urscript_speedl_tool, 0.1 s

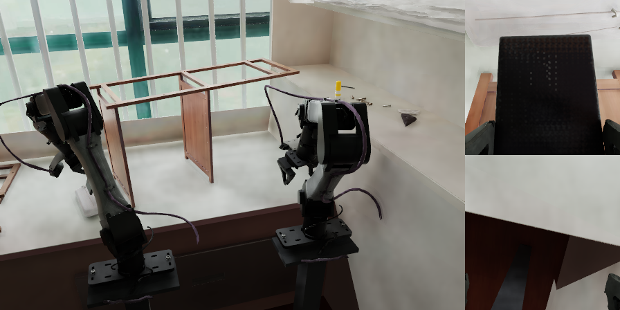R 200 615 986, -11 97 20, 89 0 46, 89. L -443 613 1036, 41 88 21, -50 2 87, 72. Camera 728, 0 48 88, 100 0 0

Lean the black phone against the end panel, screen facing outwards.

speedl(in_tool([0.000, 0.000, 0.000, 0.00, 0.00, 0.00]), a=5) # right
rq_move(0) # right
speedl(in_tool([-0.022, 0.001, 0.021, 0.00, 0.00, 0.00]), a=5) # left
rq_move(167) # left
